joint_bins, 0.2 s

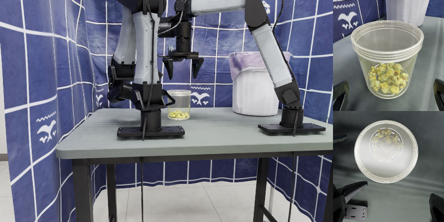R joints 59 116 115 -88 4 47, 206 96 179, 7 -1 -100, 21 -98 2, 98. L joints 31 89 26 -44 74 106, 207 166 83, 44 -86 -26, -89 -46 2, 98. Camera -663 261 204, 98 -11 -19, -12 -99 1

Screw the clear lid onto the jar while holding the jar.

128 128 128 128 128 128 255 127 127 128 129 128 126 255
